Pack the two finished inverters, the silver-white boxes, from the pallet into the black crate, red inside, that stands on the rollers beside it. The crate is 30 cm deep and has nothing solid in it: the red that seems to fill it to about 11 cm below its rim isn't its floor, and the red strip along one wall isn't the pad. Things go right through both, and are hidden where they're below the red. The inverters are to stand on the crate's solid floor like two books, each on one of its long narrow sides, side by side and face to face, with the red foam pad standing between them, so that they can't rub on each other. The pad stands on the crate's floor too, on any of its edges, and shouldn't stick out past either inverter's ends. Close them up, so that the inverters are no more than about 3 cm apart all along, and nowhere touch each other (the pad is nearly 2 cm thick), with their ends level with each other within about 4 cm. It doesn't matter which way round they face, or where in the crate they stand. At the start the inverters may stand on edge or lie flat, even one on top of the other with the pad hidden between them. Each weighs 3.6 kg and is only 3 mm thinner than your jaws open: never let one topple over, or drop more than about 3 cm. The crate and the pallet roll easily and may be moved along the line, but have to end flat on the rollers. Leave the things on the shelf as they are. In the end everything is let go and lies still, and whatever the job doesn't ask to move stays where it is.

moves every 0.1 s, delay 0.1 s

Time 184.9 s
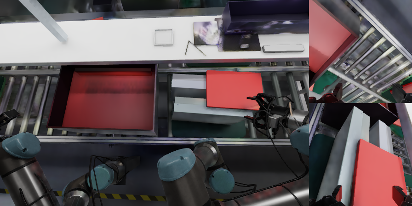C573 R595674296451573549509449586087 L336646279467586539424500435087

R535490495481563574500
R542485495483561575500
R548482494485558576500
R554479492487554575500
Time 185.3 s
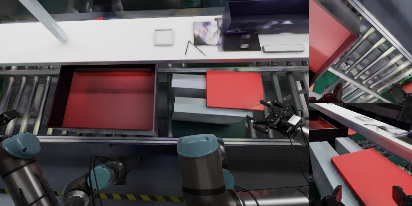C573 R602673295445548568573488567087 L336646279467586539424500435087

R558479490490550574500
R560479486493546571500
R561480483495542568500
R560482481498537563500
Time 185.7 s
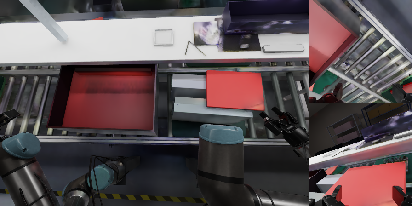C573 R615668292457524587585544530087 L336646279467586539424500435087

R556484479500533557500
R551487479502528550500
R544489480502523543500
R535492483503518534500
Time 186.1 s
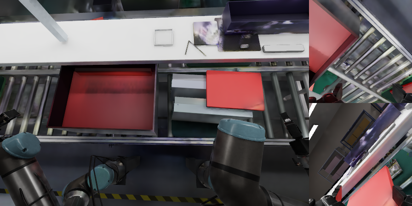C573 R629664288476507597559580508087 L336646279467586539424500435087

R526494487502513525500
R517496492502508516500
R510498495501505509500
R505499497501502505500
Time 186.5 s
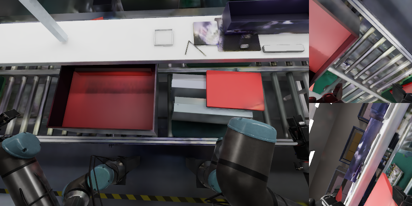C573 R636662284488501599540592504087 L336646279467586539424500435087

R502500499
hold
hold
R499508502500499503500
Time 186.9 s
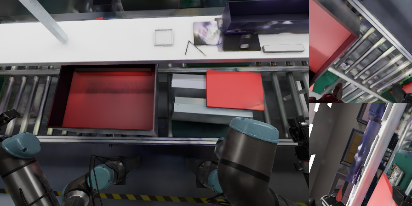C573 R636662284489500599537593504087 L336646279467586539424500435087

R495529507498497511500
R488555513496494521500
R478576520494491530500
R471585524493489533500
R471574522494490530500
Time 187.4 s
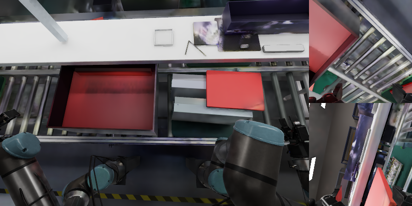C573 R634673286485500599522597503087 L336646279467586539424500435087

R477553516496493521500
R484533510497496513500
R491517506498498507500
R495508503499499503500
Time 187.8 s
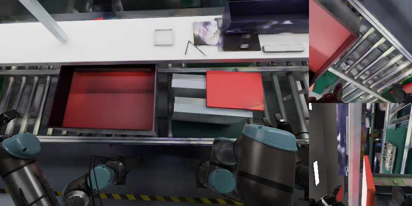C573 R628688291478500598501600500087 L336646279467586539424500435087

R498504502
R499502501
hold
hold
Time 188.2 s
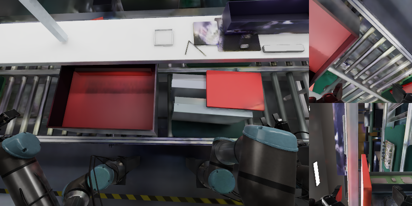C573 R628689291478500597500600500087 L336646279467586539424500435087

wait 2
R493499512
R478499534
R470500544
R472500539
